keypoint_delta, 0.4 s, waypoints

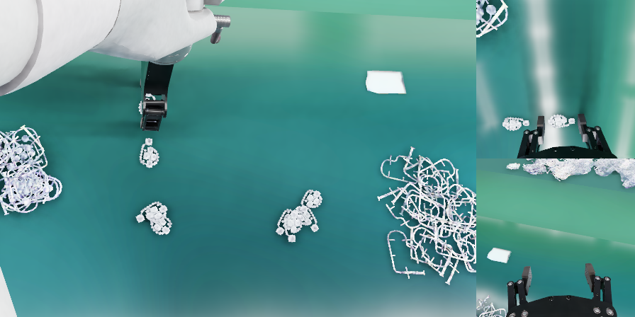R 508 558 360, -26 58 77, 94 -3 33, 71. L 46 689 336, 0 100 0, -6 0 100, 44. Camera 703, 20 91 36, 98 -21 0

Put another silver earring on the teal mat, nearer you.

L500481494492500503507500496
